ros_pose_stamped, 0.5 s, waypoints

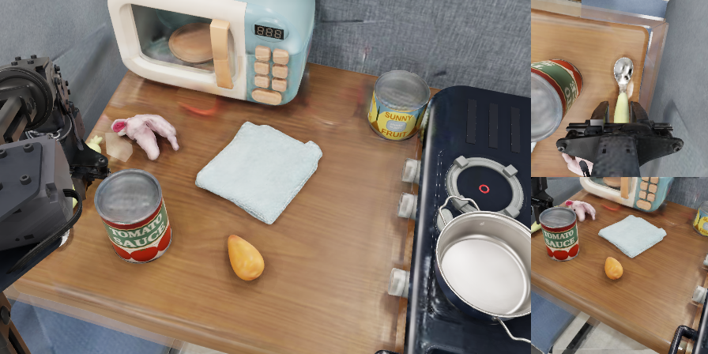R 259 202 47, -2 7 -100, -20 98 7, 27. Camera -5 -120 576, 53 20 -82, 35 -94 0
pose: {position: {x: 0.2589, y: 0.2023, z: 0.0467}, orientation: {x: 0.100, y: -0.994, z: -0.034, w: 0.008}}
gripper: {position: 0.0268}

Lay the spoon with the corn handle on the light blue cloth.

pose: {position: {x: 0.2572, y: 0.2058, z: 0.0195}, orientation: {x: 0.094, y: -0.995, z: -0.041, w: 0.013}}
gripper: {position: 0.0279}
